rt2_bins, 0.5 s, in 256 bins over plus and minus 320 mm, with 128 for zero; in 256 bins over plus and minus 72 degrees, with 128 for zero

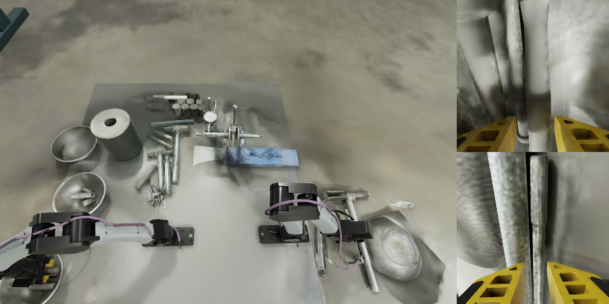R -21 -501 25, 2 -67 -75, -1 75 -67, 18. L -112 639 38, 1 -2 -100, 100 -4 1, 29. Camera -193 20 969, 52 -3 -85, -3 -100 2

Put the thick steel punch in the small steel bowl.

0 128 128 128 128 128 128 210 128 129 128 128 128 128 176
